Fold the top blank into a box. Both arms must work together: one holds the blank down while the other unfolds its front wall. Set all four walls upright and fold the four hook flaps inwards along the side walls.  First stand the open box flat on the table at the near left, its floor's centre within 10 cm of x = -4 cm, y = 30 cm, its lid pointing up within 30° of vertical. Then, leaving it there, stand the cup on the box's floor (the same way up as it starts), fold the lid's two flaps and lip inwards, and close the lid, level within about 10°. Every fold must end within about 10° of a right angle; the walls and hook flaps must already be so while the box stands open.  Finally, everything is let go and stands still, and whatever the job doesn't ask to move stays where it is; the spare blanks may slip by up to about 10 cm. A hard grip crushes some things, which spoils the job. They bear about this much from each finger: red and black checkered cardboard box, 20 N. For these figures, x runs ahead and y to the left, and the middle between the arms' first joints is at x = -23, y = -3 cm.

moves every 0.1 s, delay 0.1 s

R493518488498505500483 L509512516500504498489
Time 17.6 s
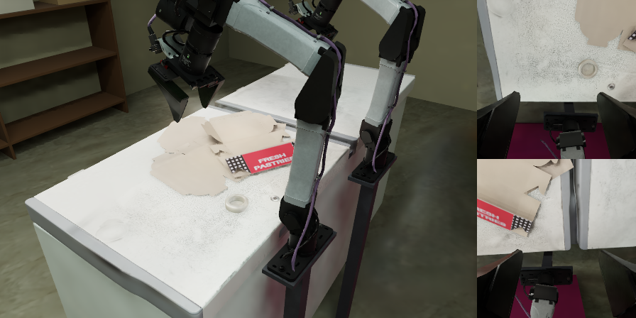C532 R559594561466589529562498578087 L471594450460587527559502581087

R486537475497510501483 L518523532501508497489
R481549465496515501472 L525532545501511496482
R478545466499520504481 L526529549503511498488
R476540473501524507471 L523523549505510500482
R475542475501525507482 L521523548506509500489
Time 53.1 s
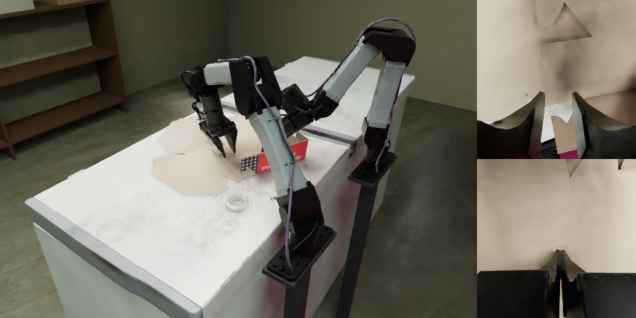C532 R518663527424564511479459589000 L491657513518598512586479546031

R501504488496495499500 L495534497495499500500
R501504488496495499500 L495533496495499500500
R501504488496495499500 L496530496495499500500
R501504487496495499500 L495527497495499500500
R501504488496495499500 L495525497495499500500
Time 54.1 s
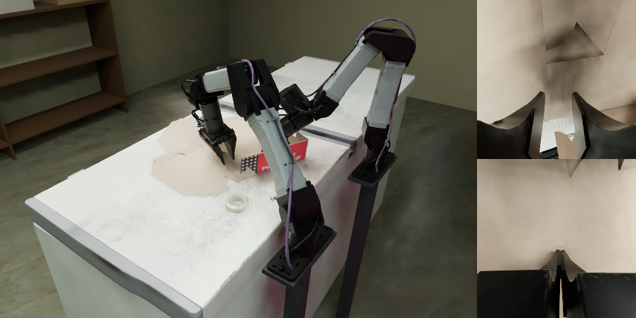C532 R518663527424564511479459589000 L490665513517598510586480547031

R501504488496495499500 L498504498
R501504488496495499500 L498504499
R501504489496496499500 L499504499
R501504489496496499500 L499503499
R501504489496496499500 L499503499
R501504489496496499500 L499503499
R501504489496496499500 L499503499
R501504489496496499500 L499503499
R501504489496496499500 L499503499
R501504489496496499500 L500503499
R501504489496496499500 L500503499
R501503489496496499500 L500503499
R501504489496496499500 L499503499
R501504489496496499500 L499501499
R501504489496496499500
R501504489496496499500 L502500501
R501504489496496499500 L505501502
R501504489497496499500 L507501504
R501504489496496499500 L509501505
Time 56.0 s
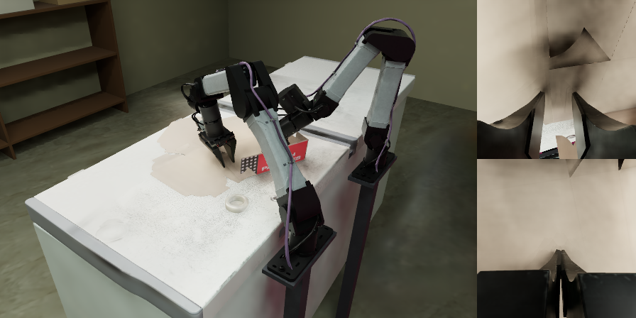C532 R518663527424564511479459589000 L490666513517598509586481547030

R501504489496496499500 L509500505
R501504489496496499500 L508500504
R501504489496496499500 L508497504
R501504489496496499500 L509493505
R501504489496496499500 L509489505502500496500
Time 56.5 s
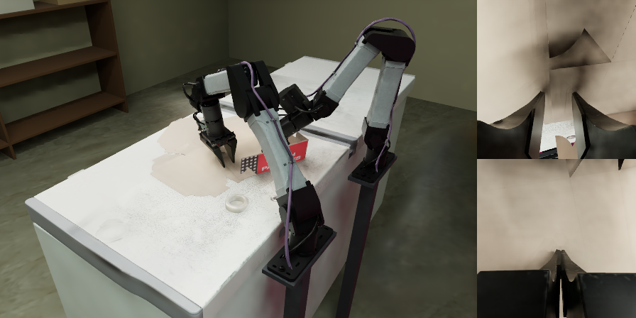C532 R518663527424564511479459589000 L490666513515599507586483547030

R501504489496496499500 L510485506503500495500
R501504489496496499500 L512480507505500492500
R501504489496496499500 L514475508507500490500
R501504489496496499500 L514476507507500490500
R501503489496496499500 L513477505505500492500
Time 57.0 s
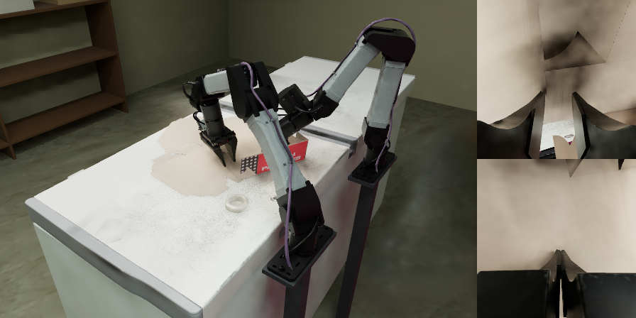C532 R518663527424564511479459589000 L491666514518598508586480547030

R501504489496496499500 L511479503504500494500
R501504489496496499500 L510480503504500495500
R501504489496496499500 L509481503504500495500
R501504489496496499500 L509481503504500495500
R501504489496496499500 L507482503504500496500
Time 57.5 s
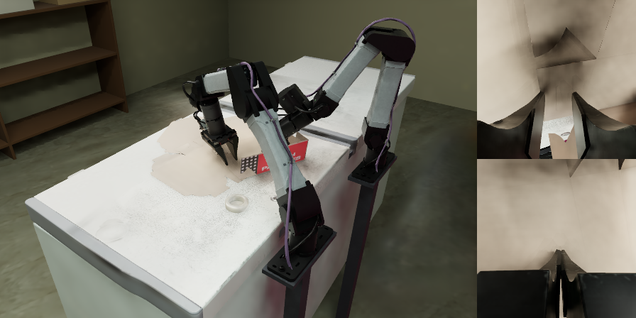C532 R518663527424564511479459589000 L493665514522597509585477547030

R501504489496496499500 L505484503503500498500
R501504489496496499500 L503487502
R501504489496496499500 L500489501
R501504489496496499500 L498491501
R501504489496496499500 L498491501
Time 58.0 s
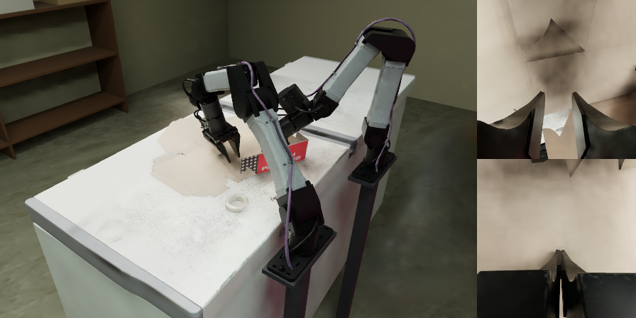C532 R518663527424564511479459589000 L494663514525596510584473547030

R501504489496496499500 L499492502
R501504489497496499500 L499495501
R501504489496496499500
R501504489496496499500 L499502500
R501503489496496499500 L499502500
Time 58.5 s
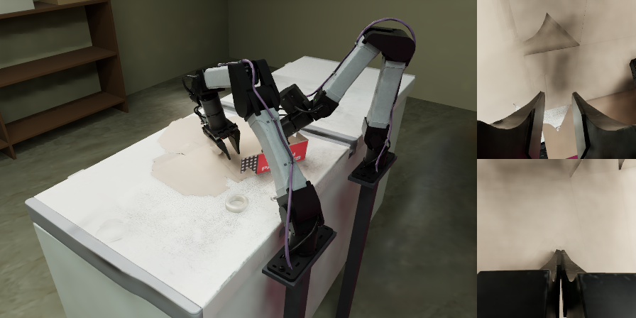C532 R518663527424564511479459589000 L494660515524596512584473547030

R501504489496496499500 L499502500
R501504489496496499500 L499502500
R501504489496496499500 L499502500
R501504489496496499500 L499502500
R501504489496496499500 L499502500
R501504489496496499500 L499502500
R501504489496496499500 L499502500
R501504489496496499500 L495505498499500503500
R501504489496496499500 L492508495497500505500
R501504489497496499500 L488511493496500508500
R501504489496496499500 L485514492495500509500
R501504489496496499500 L488513493496500508500
R501504489496496499500 L492512494497500505500
R501504489496496499500 L495515495498500503500
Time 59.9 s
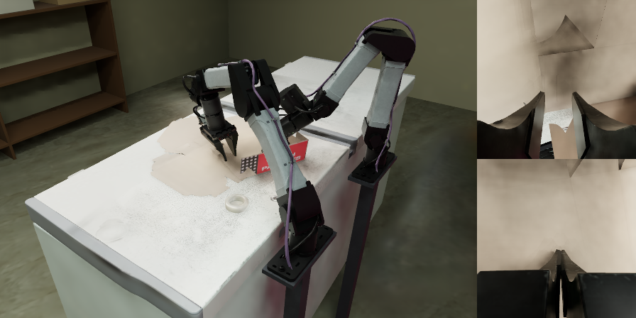C532 R518663527424564511479459589000 L491661513518598509586480547030

R501504489496496499500 L497518497498500503500
R501504489496496499500 L497519497
R501504489496496499500 L497518498
R501504489496496499500 L497518498
R501504489496496499500 L497518498
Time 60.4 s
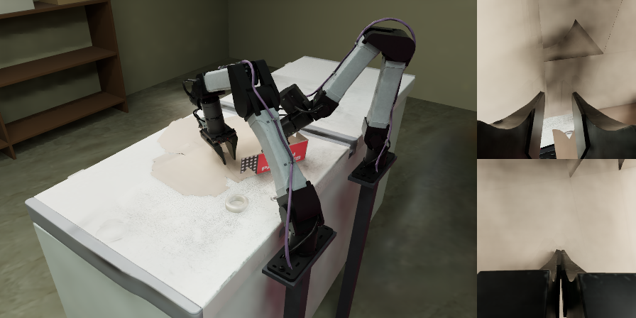C532 R518663527424564511479459589000 L491664513516598508586482547030

R501504489496496499500 L497516498
R501504489496496499500 L498514498
R501504489496496499500 L498513497
R501504489496496499500 L498513497
R501504489496496499500 L498513496
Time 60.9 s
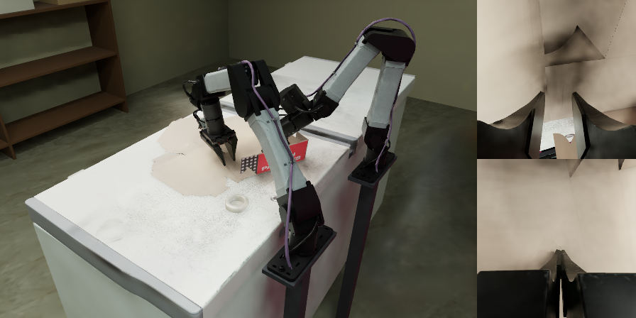C532 R518663527424564511479459589000 L490665513516598509586482547030

R501504489496496499500 L499513496
R501504489496496499500 L499512497
R501504489496496499500 L499509498
R501504489496496499500 L499507499
R501504489496496499500 L500507499
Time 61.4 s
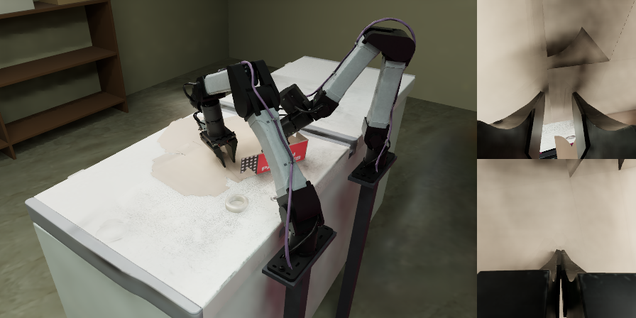C532 R518663527424564511479459589000 L490666513515598508586483547030

R501504489497496499500 L500507498
R501504489496496499500 L500506498
R501504489496496499500 L500506498
R501504489496496499500 L501506498
R501504489496496499500 L501506498
R501504489496496499500 L500506498
R501504489496496499500 L500506498
R501504489496496499500 L500505498
R501503489496496499500 L501506498
R501504489496496499500 L501506498
R501504489496496499500 L501505499
R501503489496496499500 L502505500
R501504489496496499500 L503505501
R501504489497496499500 L504505501
R501503489497496499500 L506504502
R501503489496496499500 L508504503
R501503490496496499500 L508504503
R501503489496496499500 L508504503
R501503490497496499500 L507503503
R501503490497496499500 L507503503
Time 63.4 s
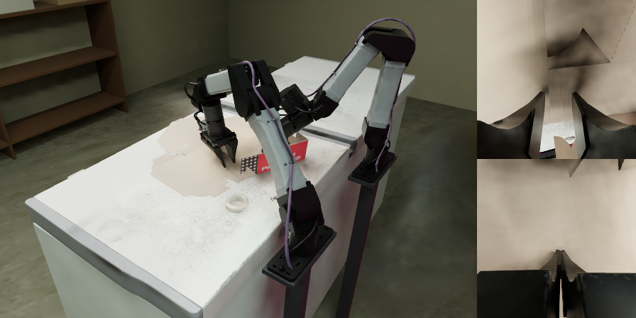C532 R518663527424564511479459589000 L490666513514599507586485548030

R501503490497496499500 L507503503
R501503490497496499500 L507503503
R501503490496496499500 L507503503
R501504491496496499500 L507503503
R501504490496496499500 L507503503
R501503489497496499500 L507503503
R501503490497496499500 L507503503
R501503490497496499500 L507503503
R501503491497497499500 L507503503
R501503491497497499500 L507503503
R501503491497497499500 L507502503
R501503491497497499500 L507503503
R501503491497497499500 L507503503
R501503491497497499500 L507502503
R502503491497497499500 L507503503
R502504491497497499500 L507503503
R502503491497497499500 L507503503
R501503491497497499500 L507502503
R502503491497497499500 L507502503
R502503491497497499500 L507502503
R501503491497497499500 L507502503
R502503491497497499500 L507502503
R502503491497497499500 L507502503
R501503491497497499500 L507501503
R502503491497497499500 L507501503
R501503492497497499500 L507501503
R501503491497497499500 L507501503
R502503491497497499500 L507500504
R501503491497497499500 L507500504
R502503491497497499500 L507500504
R501503491497497499500 L507500504
R501503491497497499500 L507500504
R502503491497497499500 L507500504
R502503491497497499500 L507500504
R502503492497497499500 L507501504
R502503491497497499500 L507500504
R501503491497497499500 L507500504
R501503491497497499500 L507500504
R502503491497497499500 L507500504
R502503491497497499500 L507500504
R501503491497497499500 L507500504
R502503491497497499500 L507500504
R501503491497497499500 L507500504
R502503491497497499500 L507500504
R502503491497497499500 L507499504
R501503491497497499500 L507499504
R502503492497497499500 L507499504
R502503491497497499500 L507499504
R501503491497497499500 L507498504
R501503491497497499500 L507499504
R501503491497497499500 L507498504
R502503491497497499500 L507498504
R501503491497497499500 L507498504
R502503491497497499500 L507498504
R501503491497497499500 L507498504
R501503491497497499500 L507498504
R501503491497497499500 L507499504
R502503492497497499500 L507499504
R502503491497497499500 L507499504
R501503491497497499500 L507499504
R501503491497497499500 L507498504
R501503491497497499500 L507499504
R502503492497497499500 L507498504
R502503491497497499500 L507498505
R501503491497497499500 L508498505
R501503491497497499500 L508498505
R502503492497497499500 L509498505
R501503491497497499500 L509498506
R502504491497497499500 L509498506
R502503491497497499500 L510498506
R502503492497497499500 L510498506501501497500
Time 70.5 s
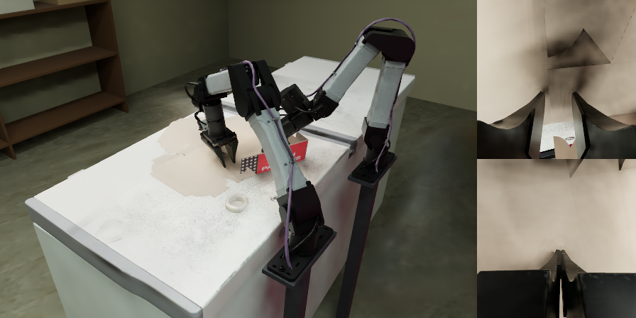C532 R518663527424564511478459589000 L490666513513599507586486548030

R502503491497497499500 L510498506501501497500
R501503491497497499500 L510498506501501497500
R501503491497497499500 L510498506501501497500
R502503491497497499500 L510498506501501497500
R502503491497497499500 L510498506501501497500
R502503491497497499500 L510498506501501497500
R502503492497497499500 L510498506501501497500
R502503492497497499500 L510498506501501497500
R502503491497497499500 L510498506501501497500
R501503491497497499500 L510498506501501497500
R501503491497497499500 L510498506501501497500
R502503491497497499500 L510498506501501497500
R501503491497497499500 L510497506501501497500
R502503491497497499500 L510497506501501497500
R502503491497497499500 L510497506501501497500
R502503491497497499500 L509497506501501497500
R502504492497497499500 L509497506501501497500
R502503492497497499500 L509496506501501497500
R501503491497497499500 L509496506501501497500
R501503491497497499500 L509496506501501497500
R502503491497497499500 L509496506501501497500
R501503492497497499500 L509495506501501497500
R501503492497497499500 L509496505501501497500
R502503491497497499500 L507496504501501497500
R501503491497497499500 L504496501
R501503491497497499500 L503496501
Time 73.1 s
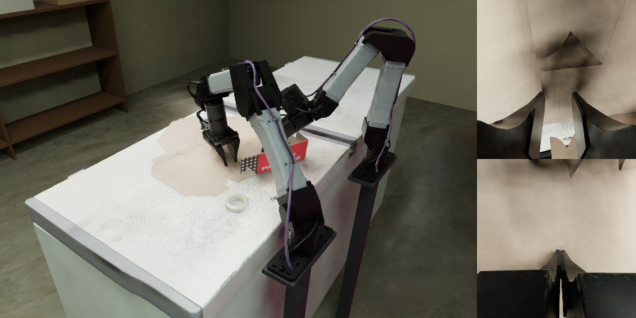C532 R518663527424564511478459589000 L492666514513599506587485547030

R502503491497497499500 L503496501
R501503491497497499500 L503496501
R501503492497497499500 L503497500
R502503492497497499500 L503497501
R502503491497497499500 L503497501
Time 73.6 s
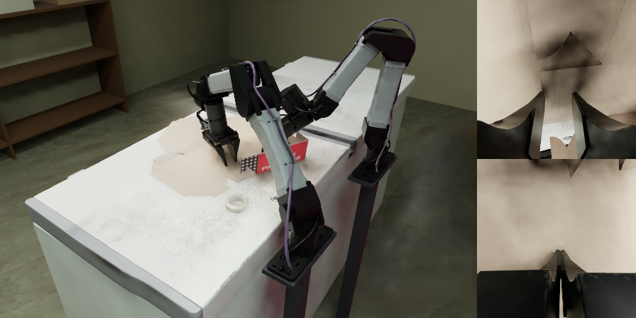C532 R518663527424564511478459589000 L492666514513599506587485547030

R501504491497497499500 L503497500
R502504491497497499500 L503497500
R502504491497497499500 L503498500
R502504491497497499500 L503498500
R502504492497497499500 L503498500
R502504492497497499500 L503498500
R502504491497497499500 L502498500
R502504491497497499500 L502498500
R502504491497497499500 L502498500
R502504491497497499500 L502498500
R501503491497497499500 L502498500
R501496495497497499505 L501493497502500496500
R500488500497497499500 L500488494503500493500
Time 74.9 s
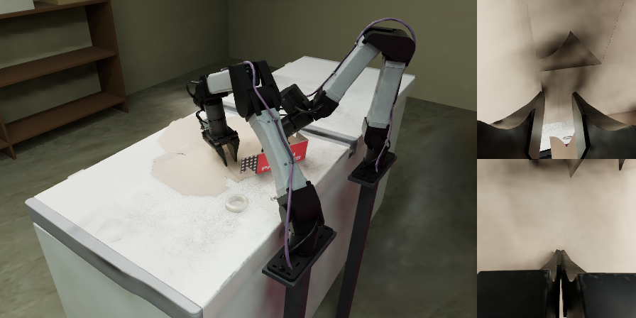C532 R518663527424564511478459589000 L492666514515599507587484547030

R504476498497497499500 L500487488506500488500
R505463496497497500500 L498487483508500486500
R505450493497496502514 L493488478510500486500
R500437494497496505506 L487489475510500488500
R493425488491493507511 L482492475511501489500
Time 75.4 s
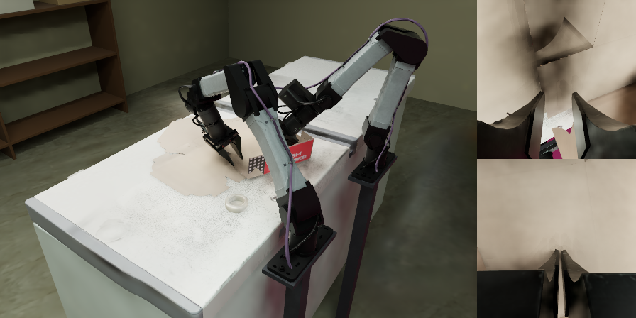C532 R527662524434575504470469590006 L497663511538591516579459546030

R491418480484489508506 L483495476510502490500
R496429467480486506522 L487499478510502489500
R503443455478484504515 L489502478510503489500
R503465456482486505516 L491504482506503494500
R497477462486490508508 L491507484502503499500
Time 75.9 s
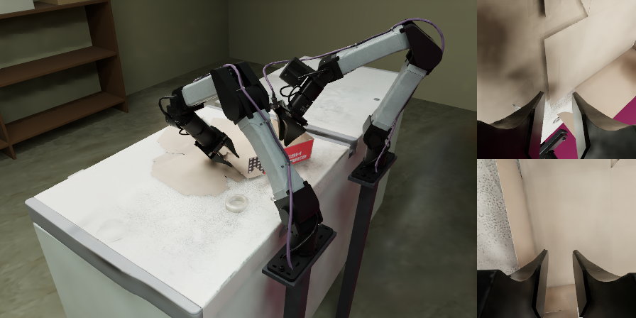C532 R534649515444580480459494591029 L495659506556577531566436539030

R485484476492493513500 L492511486498503502500
R479491487496496516496 L492513486496502504500
R473492495499498518495 L491516486495502504500
R466490500501499521490 L491518486494501505500
R461481502502499522490 L491518488495502505500
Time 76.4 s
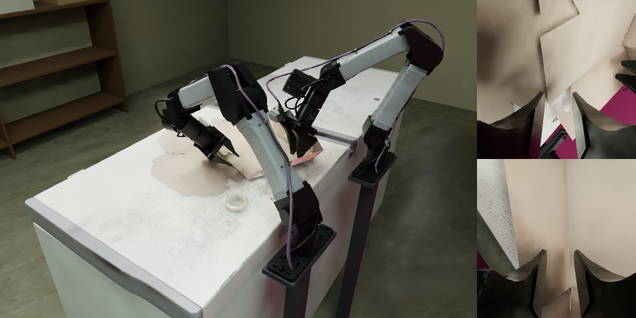C532 R542656507453582467455509589030 L495658505560573534564431535030

R459475502503499523491 L492519489495501505500
R459469503503498523490 L490518490495501506500
R460469502503498522490 L490518491495501506500
R462469502503498521491 L488516492496501507500
R462469502503498521493 L487516492496501507500
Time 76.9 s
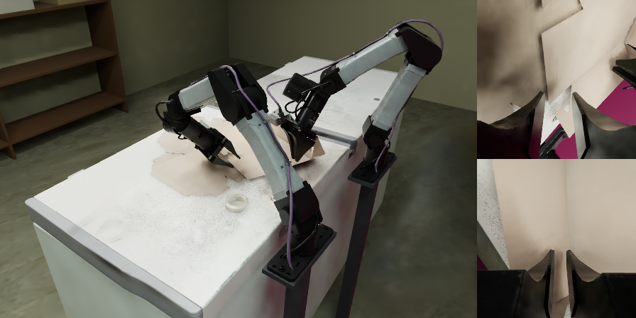C532 R541658507451581467455509589012 L496659504561572533563431536030

R464470503502499520500 L487516492496501507500
R467472503502499518500 L487516492496501507500
R471475504502500516500 L489516493496501506500
R477481504502500512500 L490514493496501505500
R484488503502500508500 L492511494497501504500
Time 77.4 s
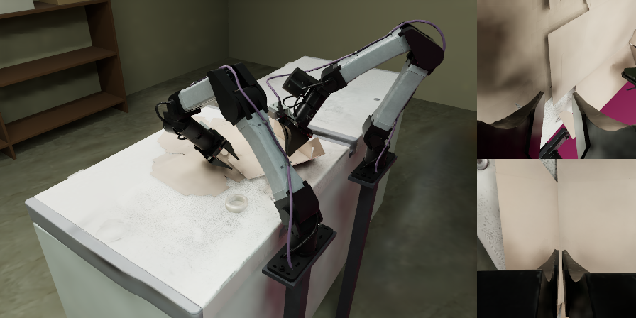C532 R535653507442575467453502588004 L495661504559574532565433536030

R491493502501500505496 L494508496498500503500
R495497501 L497504498
hold
hold
L501498500
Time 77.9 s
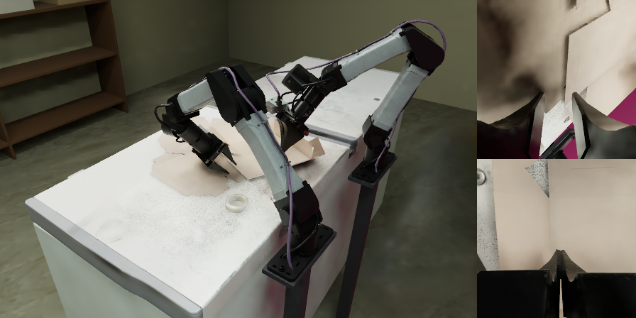C532 R532651507438572468453498588000 L493664502556577530568436537030

R502501500500500499505 L501498500
R502501500 L501498500
L501498500
R502501500 L501498501
L501498501
L501498501
L501498501
L501498501
L500498501
L500498501
L501498501
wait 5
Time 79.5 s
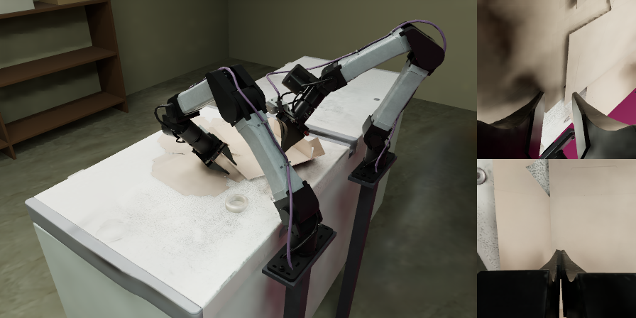C532 R532651507438572468453499588000 L493664502556577529568436537030

R495501514506502503500 L506497495499499502500
R490502528511503506500 L512496489497498505500
R485504539517504509500 L515495484496498508500
R481505547520505512500 L513493485496498511500
R480514543520505511500 L510494489497499513500
R483525537519505509500 L509496490498500513500
